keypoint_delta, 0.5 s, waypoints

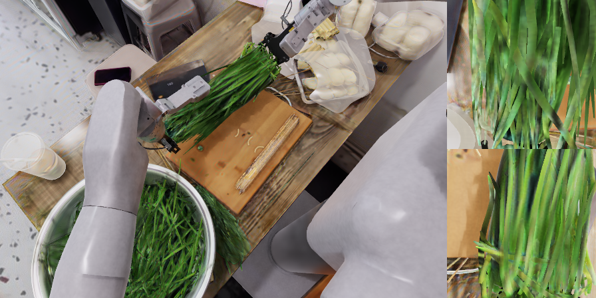R 110 647 537, -59 79 -13, -72 -46 52, 26. L -148 669 303, 3 96 27, 69 18 -70, 0. Camera 751, 0 92 38, 100 0 0

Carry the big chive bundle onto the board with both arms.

R503547492494494494501499489 L521545508507499501508499502
